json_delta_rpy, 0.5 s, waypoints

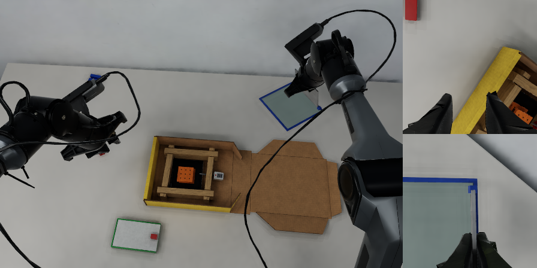R 527 -258 132, 39 -8 -92, 56 -77 30, 2. L 323 189 151, 25 -19 -95, 53 -79 30, 24. Camera 14 -31 821, 45 3 -89, 6 -100 0

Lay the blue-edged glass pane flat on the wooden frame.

{"right": {"position": {"x": -65.8, "y": 156.1, "z": 27.4}, "rotation": {"roll": 0.5, "pitch": -3.4, "yaw": 26.4}, "grip": 0.00}, "left": {"position": {"x": -28.0, "y": 46.5, "z": 7.7}, "rotation": {"roll": 11.9, "pitch": -6.6, "yaw": -19.4}}}
